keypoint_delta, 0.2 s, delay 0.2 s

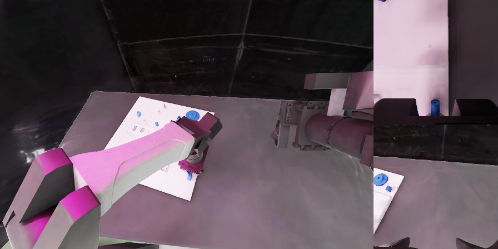R 249 351 202, 2 69 73, 100 0 -3, 74. L -4 542 174, 5 99 16, 94 1 -34, 11. Camera 566, -3 82 57, 100 3 0

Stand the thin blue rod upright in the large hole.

R500500500500501500500501500 L485470496503495516524496509
